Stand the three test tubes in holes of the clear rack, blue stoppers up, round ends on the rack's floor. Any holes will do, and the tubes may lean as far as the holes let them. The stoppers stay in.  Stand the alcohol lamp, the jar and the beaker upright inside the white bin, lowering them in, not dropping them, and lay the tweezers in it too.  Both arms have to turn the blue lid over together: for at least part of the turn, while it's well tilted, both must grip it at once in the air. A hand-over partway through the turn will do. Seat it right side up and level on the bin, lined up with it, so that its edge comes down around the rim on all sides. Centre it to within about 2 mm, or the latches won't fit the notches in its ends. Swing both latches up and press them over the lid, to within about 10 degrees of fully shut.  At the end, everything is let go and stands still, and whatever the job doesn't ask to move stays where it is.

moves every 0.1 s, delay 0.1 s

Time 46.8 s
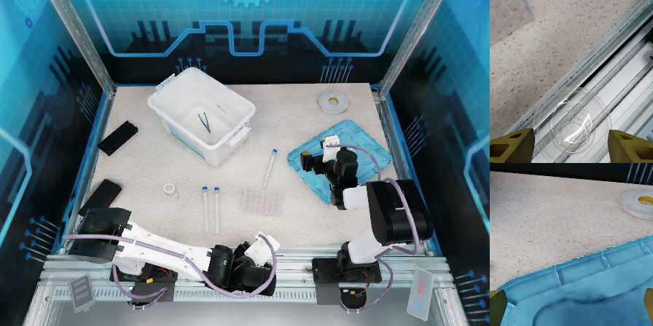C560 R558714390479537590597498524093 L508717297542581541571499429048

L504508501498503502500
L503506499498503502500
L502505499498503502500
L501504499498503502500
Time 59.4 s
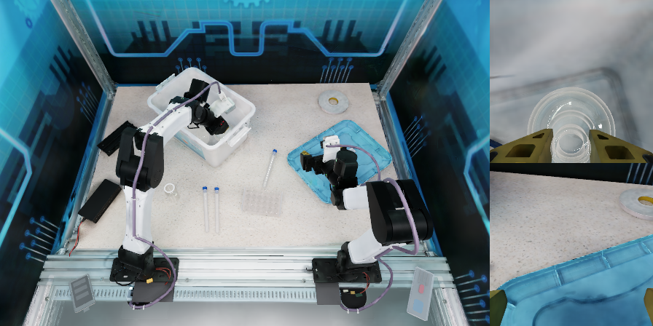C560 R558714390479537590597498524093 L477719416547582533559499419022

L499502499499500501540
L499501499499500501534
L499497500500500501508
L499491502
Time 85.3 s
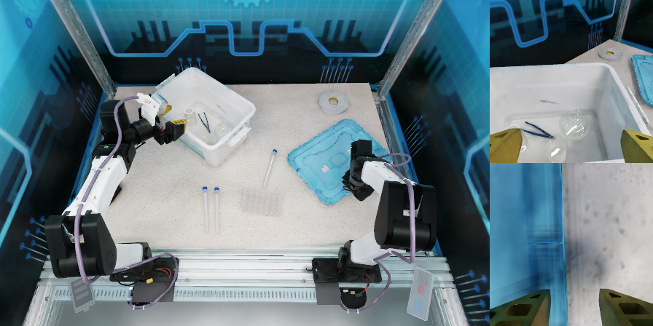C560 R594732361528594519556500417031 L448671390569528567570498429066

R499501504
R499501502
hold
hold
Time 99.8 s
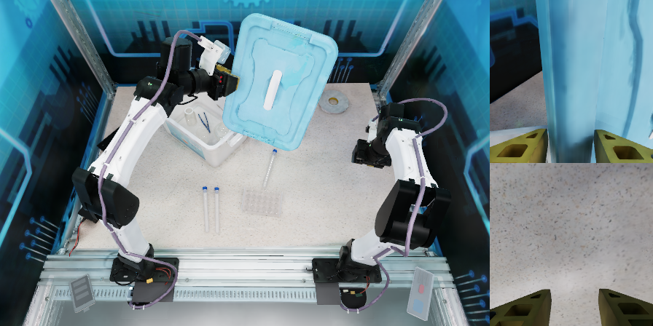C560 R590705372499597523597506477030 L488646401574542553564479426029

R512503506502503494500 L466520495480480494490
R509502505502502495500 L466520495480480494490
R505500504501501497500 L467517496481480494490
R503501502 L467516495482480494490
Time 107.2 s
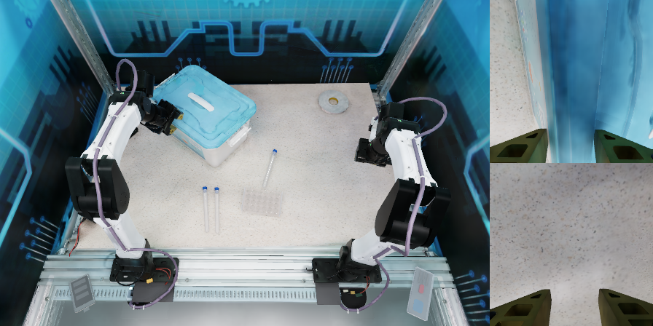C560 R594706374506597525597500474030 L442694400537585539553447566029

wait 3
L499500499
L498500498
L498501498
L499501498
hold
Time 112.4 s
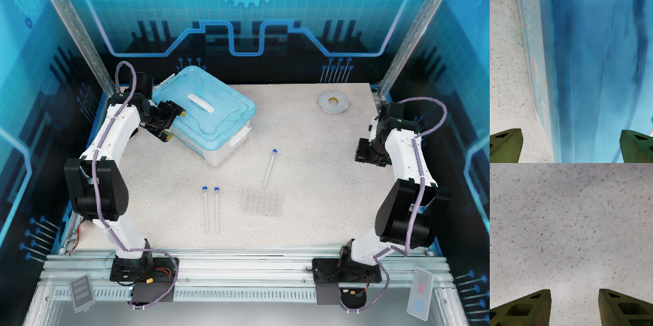C560 R594706374506597525597500474030 L442695399538584539553446565065

L500502499
L500502499
L500502499
L500502499
L500502499
L500502499
L500502499
L500502499
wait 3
R488498504503502505540 L498487494498500501500
R477496507506504510540 L496473489497501501500
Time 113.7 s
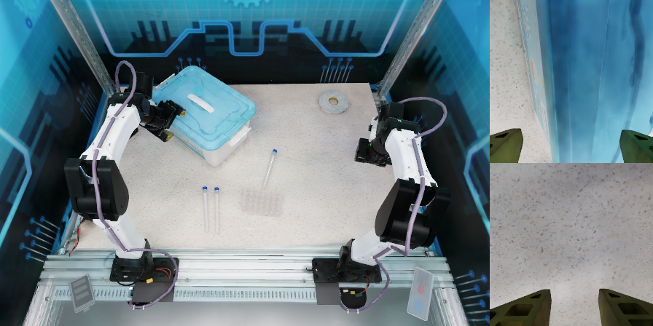C560 R594706374506597525597500474049 L442695399538584538553446566065

R477496507506504510540 L496473489497501501500
R467495508509505514520 L494473485497501500500
R460493510511506517510 L491478480495501500500
R458493511513506518500 L491479479496501500500
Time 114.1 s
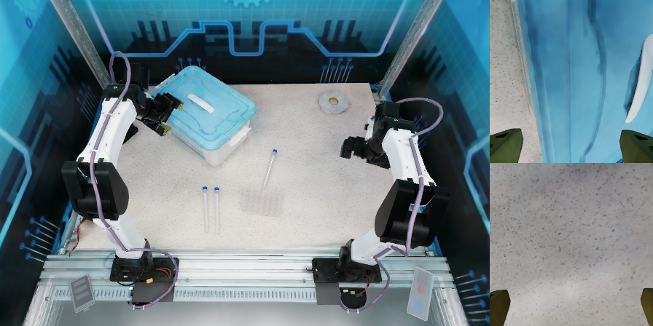C560 R586705375497596528595511472089 L440686399537584538553447566065

R454490513514506519500 L491474486500503499500
R453489515515506521500 L491473491503504499500
R457489515514505519500 L493473494505505498500
R456488515514505520500 L488475505510507498500
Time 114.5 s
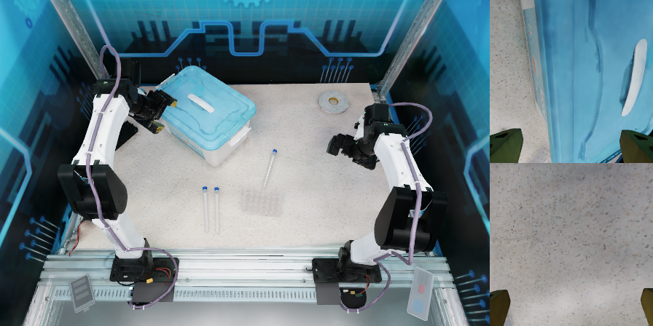C560 R574704378483592536591528471089 L436680399536584541554445564065

R455486516515505520500 L485479514514508497500
R457485515514505520500 L483480520516508497500
R457483515514504520500 L481481529519509498500
R458481515515504521500 L480482536521510498500
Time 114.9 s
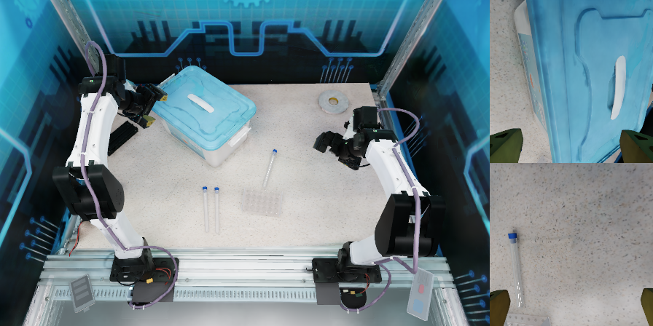C560 R563703380471585543585544470089 L429677403539579548555439557065

R457481514515504521500 L479484540523510499500
R456479513515503522500 L477485540524510499500
R456476514515503523500 L477484540525510499500
R459474514515502522500 L479484539525510498500
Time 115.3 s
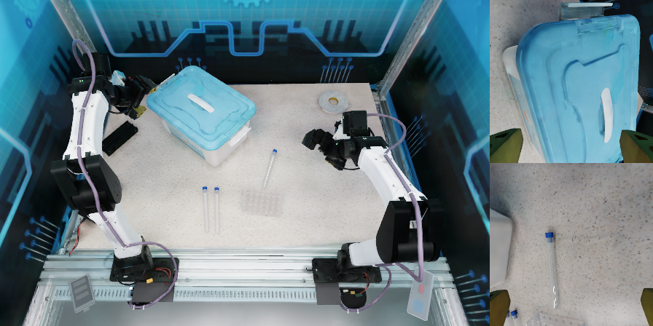C560 R551701382459576551576559472089 L420677414542570558557430543065

R458472513515502523500 L479487540525510498500
R457470513516501523500 L479489541526510498500
R459470512516501523500 L481489539526510499500
R460469512516501523500 L483494538526510500500
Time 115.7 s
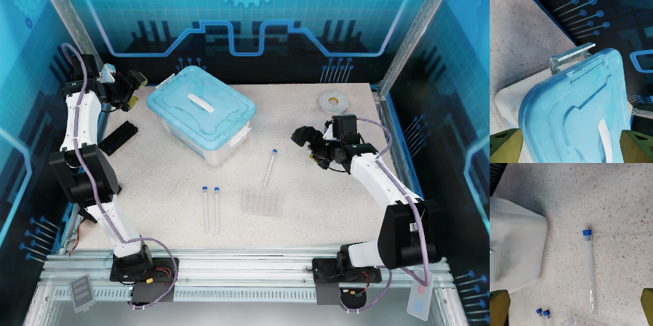C560 R540699384449565556565572476089 L411679425545558568557423528065

R461467511516501523500 L485499538525511500500
R460465511516501524500 L485505538525511500500
R470468509514500519500 L491503527519509500500
R472470509514500519500 L492505525519509502500
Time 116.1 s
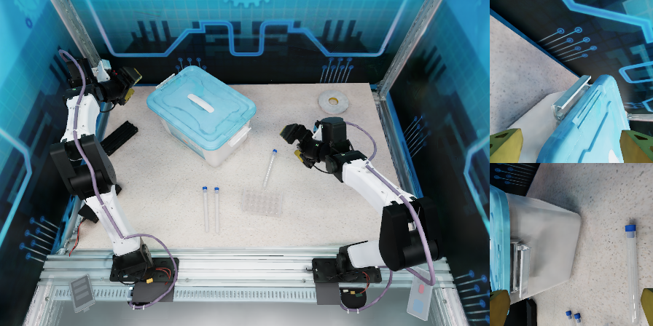C560 R530695386440551562552584481089 L404685436550546574557419512065

R471474509513501520500 L493506524520509503500
R465478508512500521500 L492513529522510504500
R471482507510500518500 L492514523518508503500
R472482507510501518500 L493517522518508504500
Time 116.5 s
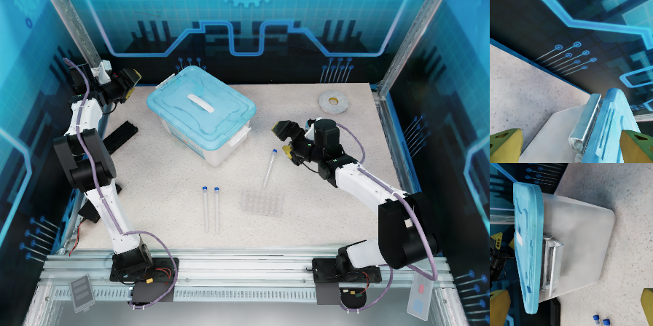C560 R521692387433538564539591486089 L402692443553537576559419499065

R470480507511502520500 L494513523521509506500
R468482505510501520500 L495510523523510507500
R463485504509501522500 L497516522523511507500
R462484505508502523500 L499518520524512508500
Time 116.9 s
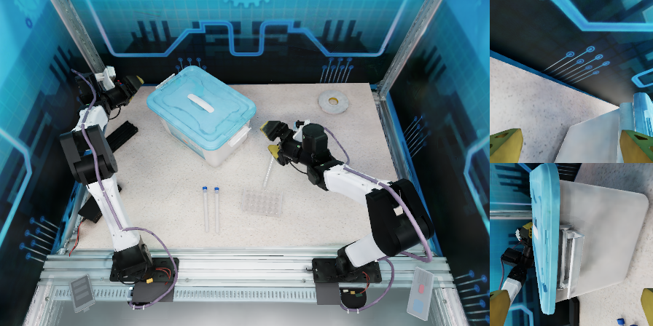C560 R511692388428527563526596489089 L400703450556530578561422486065

R469482504508502521500 L500508515522511507500
R471483508507502517500 L503505511524513507500
R471482513508503515500 L506504508525515507500
R469485519508502512500 L509501505527517508500
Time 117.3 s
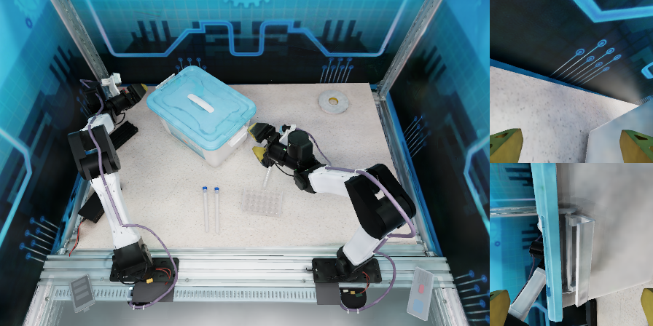C560 R500696389425520563516598488089 L400712454561520576562428469065

R469484524508502510500 L511503500526519508500
R473481527509503510500 L517498495525521508500
R474480527509503509500 L521493492525522508500
R482480518509502508500 L524488491524522508500
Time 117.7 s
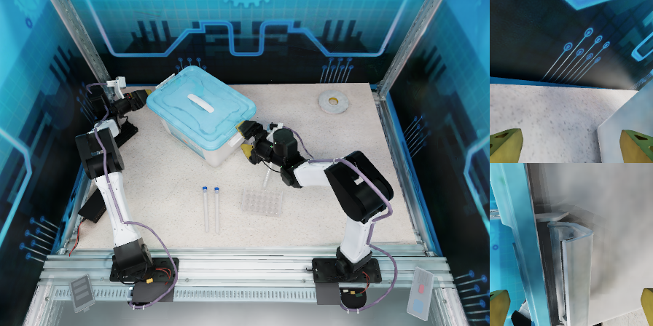C560 R491699396424518563513598488089 L403716455572509569558439447065

R490479509508502507500 L526487491522521508500
R497478504507502507500 L528489497517516506500
R497477503507502507500 L533493503512512505500
R497477503507501507500 L536496508507509503500
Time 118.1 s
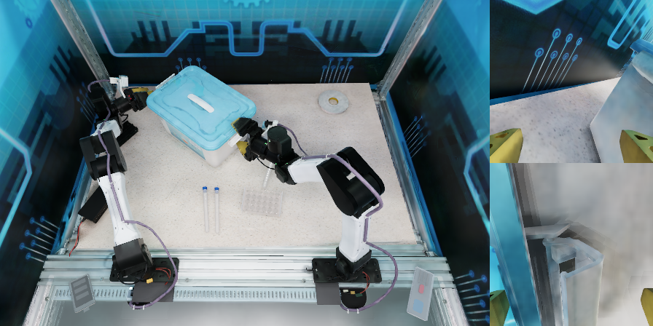C560 R489700398425518563513598489089 L407713455580503560553452430065

R497477503507501507500 L534499510504507502500
R497478503507501507500 L527502509502504501500
R498481502507501506500 L515506506
R498485502505500505500 L510509505
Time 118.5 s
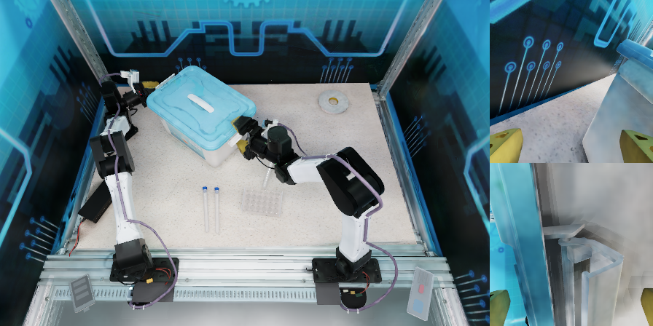C560 R489697398425512565509599492089 L417710458584501554550457424065

R499491501503500503500 L509509506
R500496501 L510509507
L513508507
R500502500 L513508507
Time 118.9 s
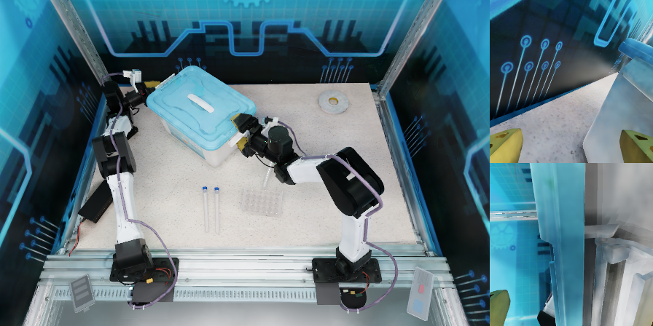C560 R488694399425508565506600495089 L418711459584501554550457424065

R500503500 L513508507
R500503500 L511508507498500500500
R500503500 L508507505
R500503500 L506507504
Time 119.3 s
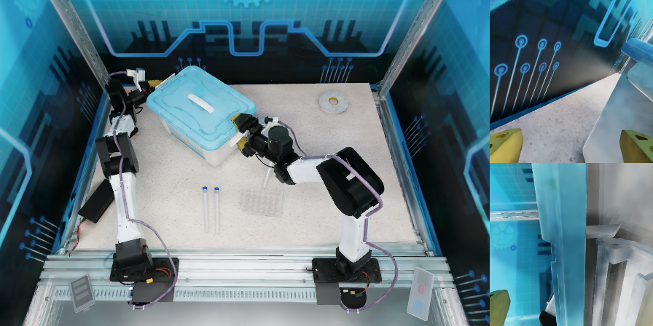C560 R488694399425508565506600495089 L421711460584501554549457424065

R500503500 L505507503
R500503500 L504507502
R500502500 L504507502
L505507502
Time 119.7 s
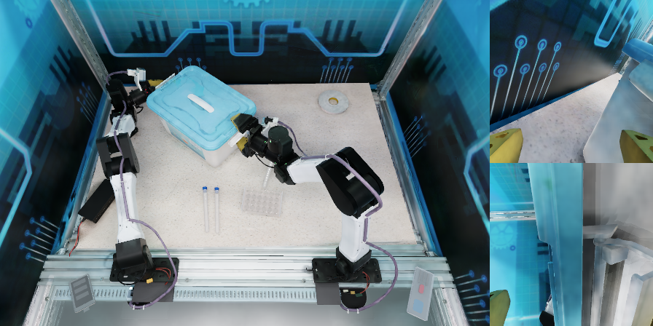C560 R488694399425508565506600495089 L421711461584501554549457424065

L504507502
L503505501
L501502501
hold
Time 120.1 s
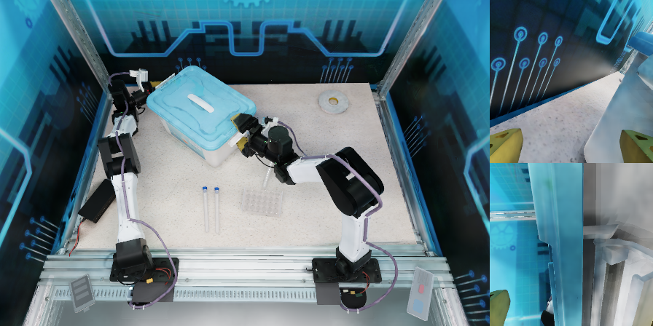C560 R488694399425508565506600495089 L423713461584502554549455425065

L499498500
hold
hold
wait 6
L496493500
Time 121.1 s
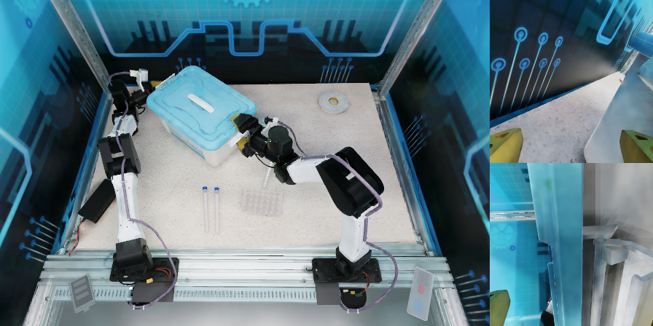C560 R488694399425508565506600495089 L422713461584502554549456425065

L493485500
L492480500
L494475500
L493468501
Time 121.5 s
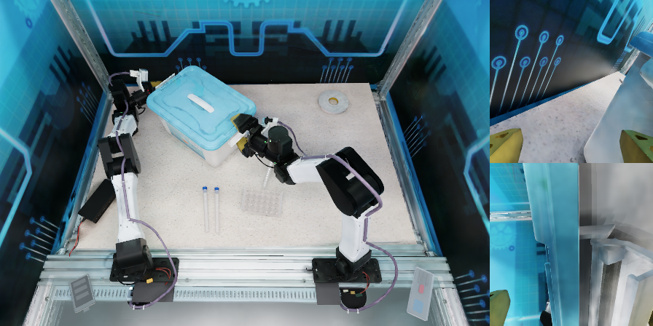C560 R488694399425509565507600495089 L422713461584503554549454426065

L493464500
L492461500
L493461500
L495456500503500501500
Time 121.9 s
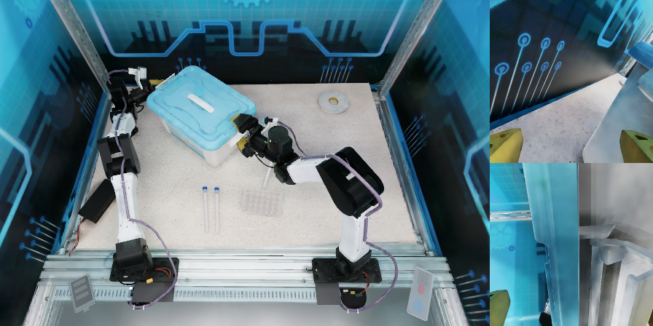C560 R488694399425509565507600495089 L421710462584503555550453427065

L496453499504500501500
L503458496504501501500
L508456493504501501500
L508456493505501501500
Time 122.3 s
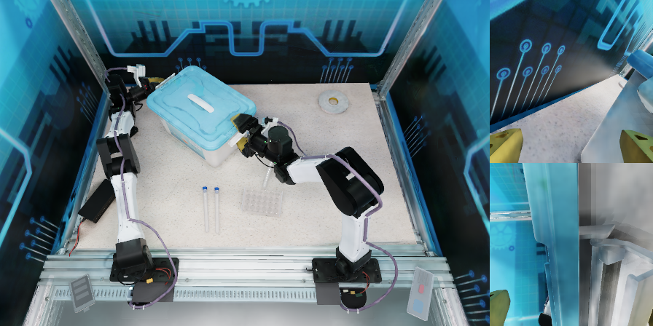C560 R488694399425509565507600495089 L421709462584504555549451428065

L504457494506501501500
L500460497508501502500
L496465498508501502500
R506497497 L496465498508501502500
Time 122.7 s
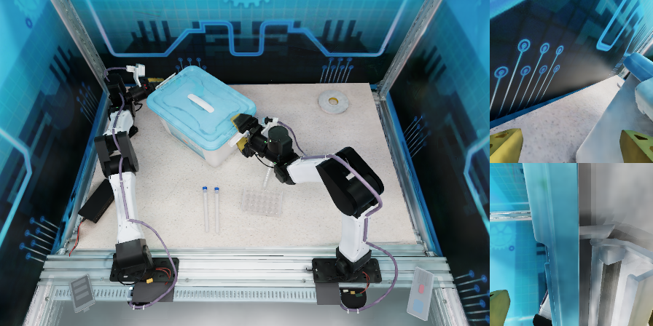C560 R488694399425509565507600495089 L421708461583505555550450429065

R511494495 L497464498508501502500
R513490491 L499464499508501502500
R515487488 L499464499508501502500
R514486487 L499464499508501502500
R512486488 L499465498508501502500
R509489488 L500468498507501501500
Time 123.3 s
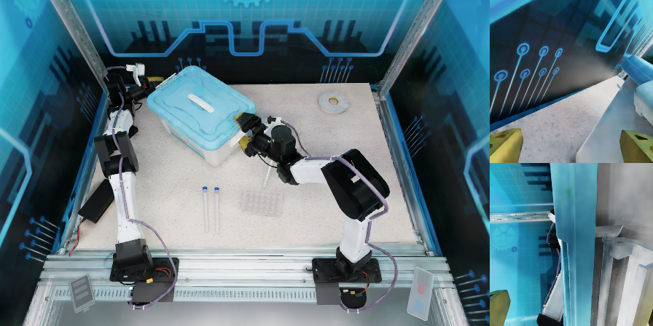C560 R491691398425508566507600495089 L421706462583504555550451428065

R509490488 L500473498506501501500
R510489488 L501475498505501501500
R510488487 L501478498505502501500
R510488487 L502485498503502501500
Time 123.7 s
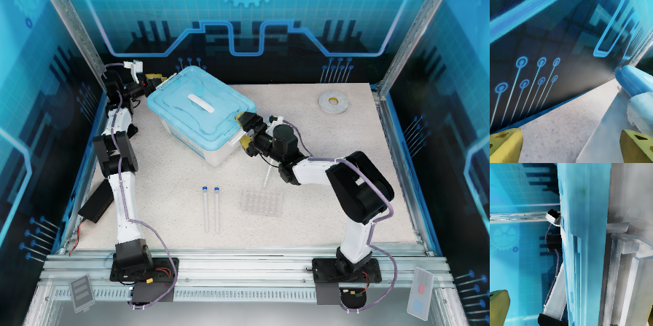C560 R492690397426509566507600494089 L420701462583503556551455427065

R508491488 L502494498
R507493489 L502504498
R506496490 L501512500497500499500
R506496491 L500516501496499499500
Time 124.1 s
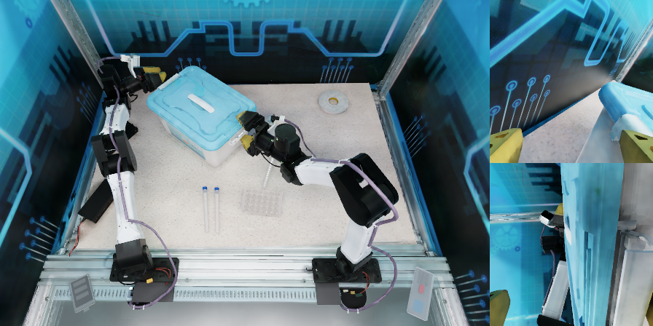C560 R493688396426509566507600494089 L421695461584501554550459424065

R506496491 L499516501496499499500
R505496491 L499516501496499499500
R504495492 L499513501497499499500
R501497495 L499511502
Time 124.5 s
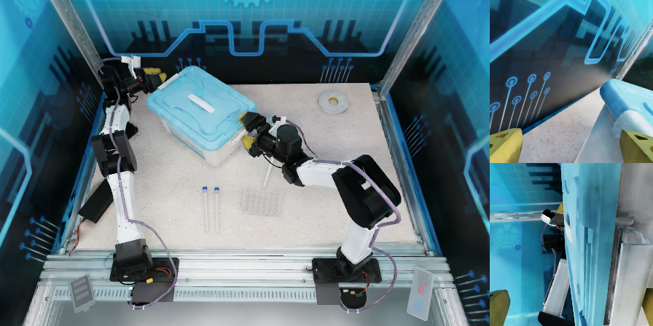C560 R494687395425509565507600494089 L421697461584502554550457424065

R501499498 L499508502
R500500499 L499506502
L499506501
L499506501
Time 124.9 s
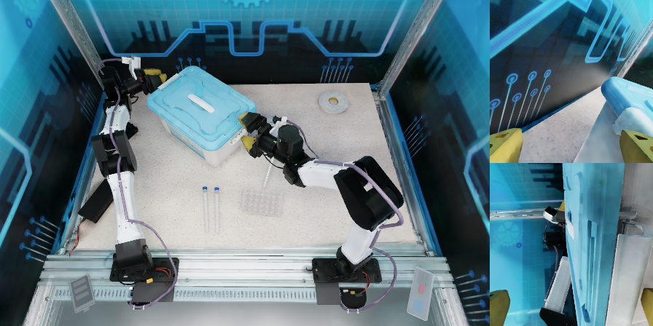C560 R494687394424509565507600494089 L421697461584502554550457424065

L500506501
L500506501
L500506501
L500505501
L500505501
L499505501
L499505501
L499505501
L500504501
L500503501
hold
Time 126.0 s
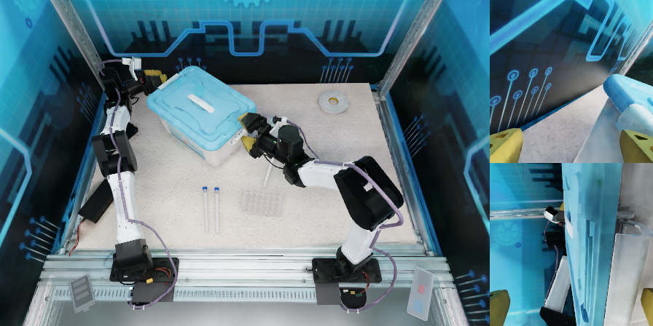C560 R494687394424509565507600494089 L421699461584502554549456425065

L500498500
L500496500
L500496500
R501492500 L500496500
R501484500 L500496500
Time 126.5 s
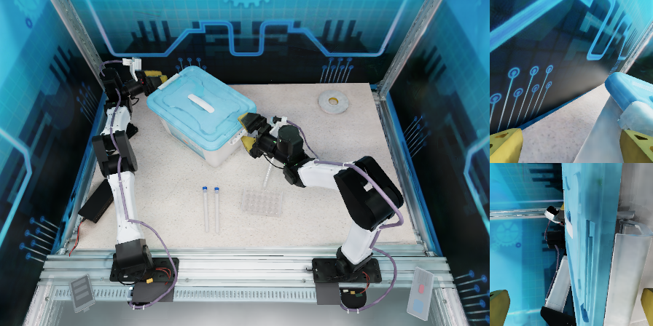C560 R494687394424509565507600494089 L421700461584502554549456425065

R501482500 L500497500
R499482502 L500497500
R495487504 L500497500
R492488506 L500497500
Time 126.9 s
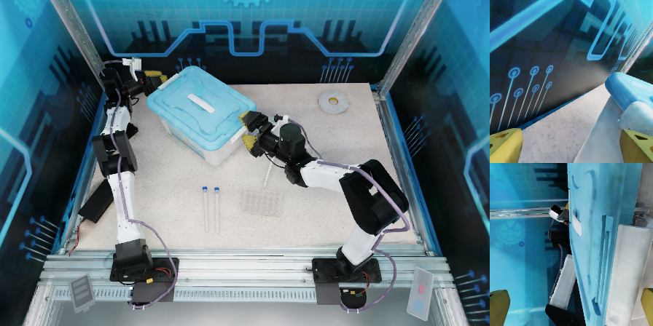C560 R495684393424509565507600494089 L421700461584502554550456425065

R492487507 L500497500
R491487510 L500497500
R489487511 L500497500
R488487511 L500497500
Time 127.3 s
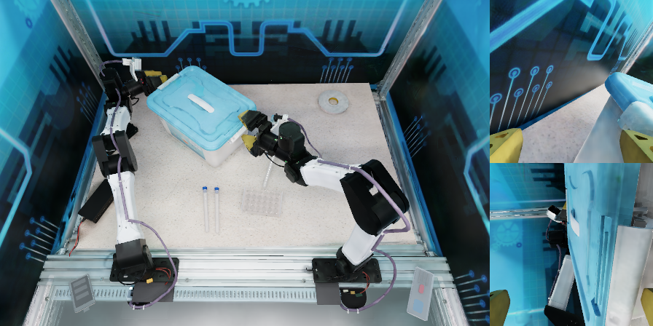C560 R495684393424511565508599493089 L421700461584502554550456425065

R489488510 L500497500
R490490509 L500497500
R491492509 L500497500
R491492509 L500497500
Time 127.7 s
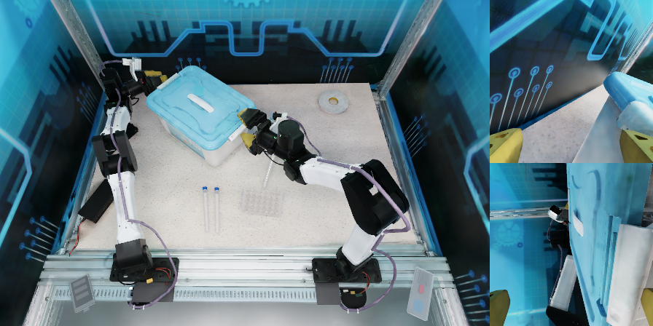C560 R494682394424510564508599493089 L420700461584502555550456425065

R493494507 L500498499
R496498505 L501498499
R500505502 L500498499
R501509502 L501499499
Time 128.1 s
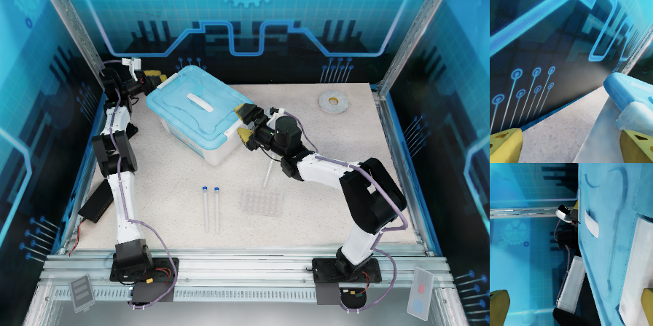C560 R491679396424508565506600496089 L420699461583502555550456425065

R502506501
R502503500
R502501500
R502501499
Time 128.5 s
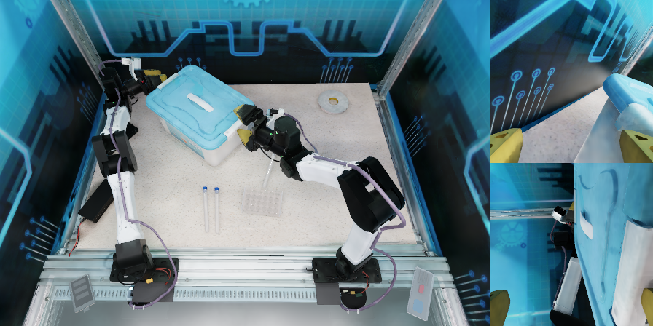C560 R491680396424508565507600495089 L420699461583502555550457425065

R502502499
R502502499
R501502499
R501503499
R501503499
R501503499
R501503499
R501503499
R500502499
hold
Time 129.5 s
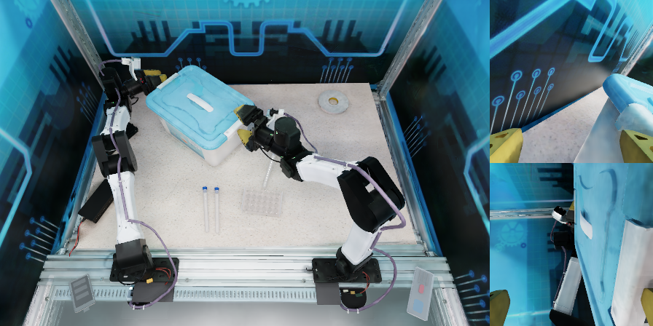C560 R491681396424508565507600495089 L420699461583502555550457425065

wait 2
R508499494500499500500 L493501501499501500494
R516499489 L487502503498502500494
R523500480 L477502498499502500500
R528491476502498500500 L468514491497501499500
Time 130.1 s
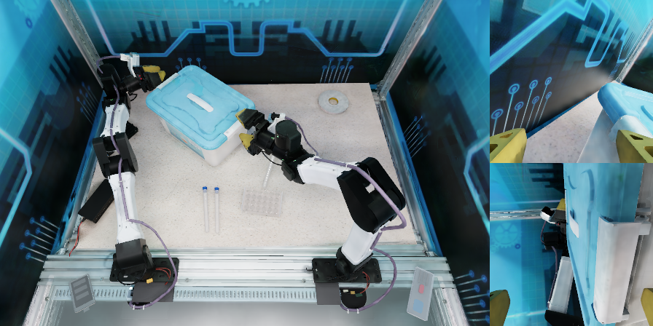C560 R495687393426513565510599491089 L419692462585499553550464421060

R526491476500496496500 L459527486492500498500
R522497479498495492500 L457523484493499498500
R519510484492493485500 L464501487496497499500
R518527486486491479500 L474484491499496500500
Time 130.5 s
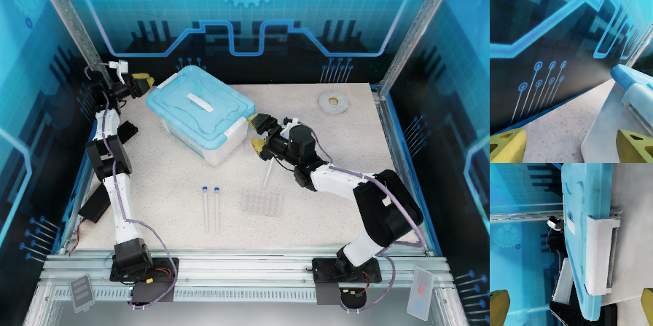C560 R504684389426515566512599491089 L405704458583502556551454427060

R515532488483491477500 L490459499501492501500
R512523490484490479500 L501439504501488502500
R508511490488490483500 L507436507500486502500
R510509490489490484500 L513436506499482504500
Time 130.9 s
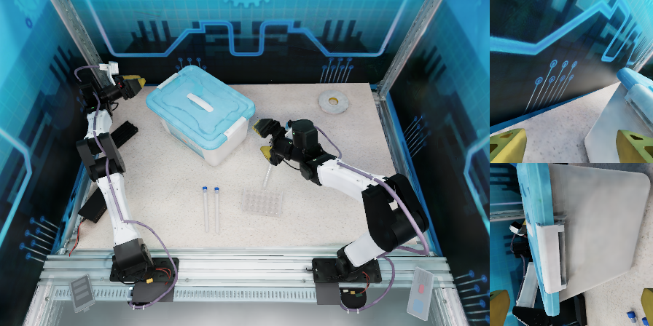C560 R508693388429539558532592477089 L401694458578503563556452433060

R511511489488490483500 L517446504497479504500
R510510490488490485500 L514464503495480504500
R510512491488490485500 L514469495495480506500
R512519491486490485500 L513472487494480508500
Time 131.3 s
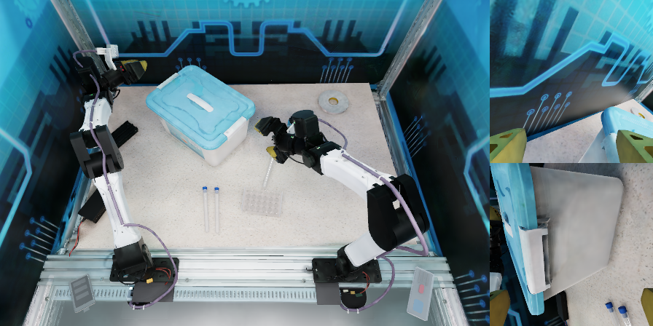C560 R511694389432552552544585473089 L408679458567507574568453443060

R511522490486491485500 L511477483494481508500
R512521491485491486500 L512474476498486511500
R512519492486491486500 L513476469501491512500
R514518494486491486500 L513483463500493513500
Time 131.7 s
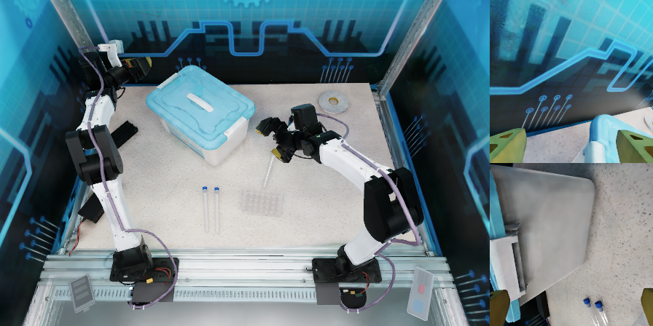C560 R514699390438565543556576467089 L413673451556515581577456455060

R517521493485490485500 L509489459503500514500
R520525492482490484500 L506491456507506516500
R517520490485491487500 L503494466507507513500
R518521489483491486500 L502497466507508513500
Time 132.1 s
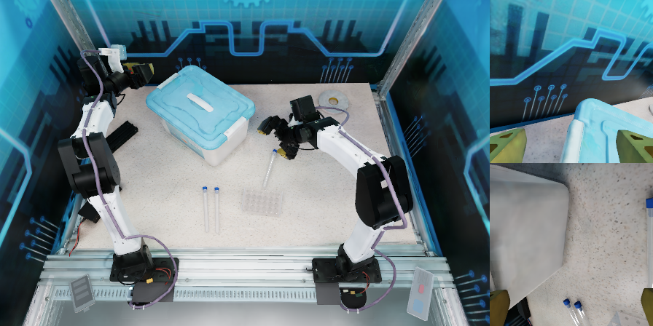C560 R518705393444576532567565463089 L416671440555519581581467452060

R519522488481490484500 L499497463508508514500
R518521492481490483500 L505496455507505516500
R519521489481490483500 L513491451506501517500
R518519484481490484500 L518488453505498516500
